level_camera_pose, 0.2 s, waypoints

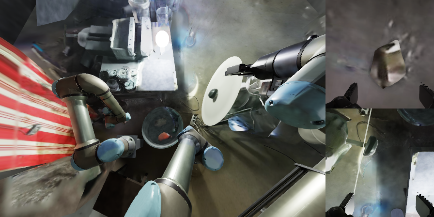R 323 341 268, -2 88 48, -100 -3 2, 87. L -516 1116 203, 2 100 -9, 95 1 31, 88. Camera 1216, 0 95 30, 100 0 0
R581585317498588548400497502087 L371779301502600491595501531088

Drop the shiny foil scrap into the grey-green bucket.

L371781301
